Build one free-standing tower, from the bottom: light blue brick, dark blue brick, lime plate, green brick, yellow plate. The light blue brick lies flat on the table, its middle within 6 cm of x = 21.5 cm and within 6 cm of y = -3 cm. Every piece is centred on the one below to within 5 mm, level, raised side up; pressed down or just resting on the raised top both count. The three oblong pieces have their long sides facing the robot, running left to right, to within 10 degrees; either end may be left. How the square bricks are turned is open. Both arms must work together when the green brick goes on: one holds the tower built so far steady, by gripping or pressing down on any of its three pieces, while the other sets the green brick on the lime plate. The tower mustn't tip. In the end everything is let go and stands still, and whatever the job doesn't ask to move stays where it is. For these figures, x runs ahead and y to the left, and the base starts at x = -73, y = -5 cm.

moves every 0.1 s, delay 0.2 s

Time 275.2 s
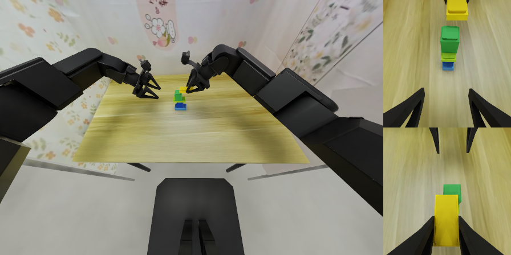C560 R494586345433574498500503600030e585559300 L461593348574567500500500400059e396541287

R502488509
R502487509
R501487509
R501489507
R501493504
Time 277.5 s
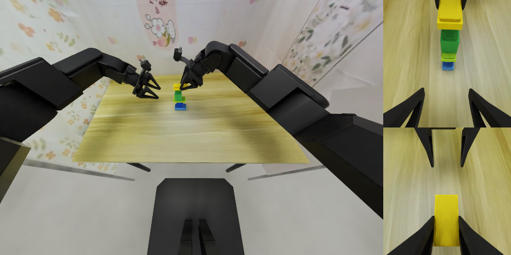C560 R487584348433574502501499600030e579558302 L461593348574567500500500400059e396541287

R493511497
R495513497
R496512496
R497511496
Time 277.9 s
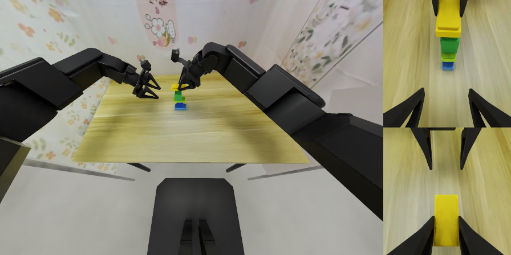C560 R485585348432574502501499600030e578559302 L461593348574567500500500400059e396541287

R497512496
R497512496
R497511495
R498510495
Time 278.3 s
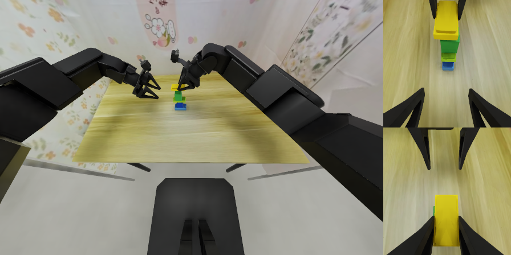C560 R485585349433574503502498600030e577559302 L461593348574567500500500400059e396541287

R498510495
R498510495
R498510495
R498509495
R499505497
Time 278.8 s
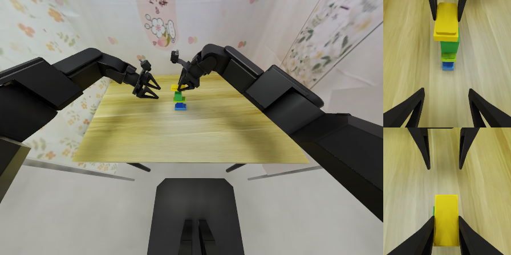C560 R485587348433574502502499600030e577559302 L461593348574567500500500400059e396541287

hold
hold
hold
R500501500
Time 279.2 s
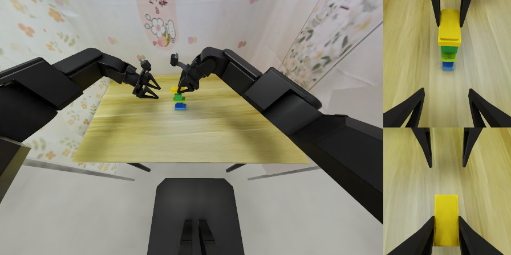C560 R484588348433574501501500600030e577560302 L461593348574567500500500400059e396541287

R500502500
R500503500
R500502499
R500501499500499499529
R500501499500499499529
R499500500500500500519
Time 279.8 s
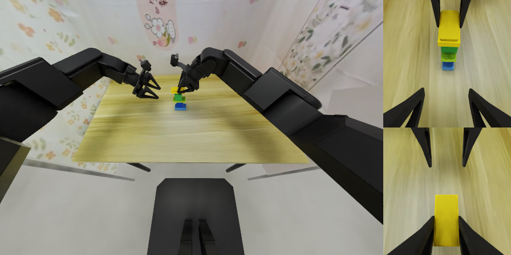C560 R484589348433574501501500600039e577560302 L461593348574567500500500400059e396541287

hold
hold
hold
hold
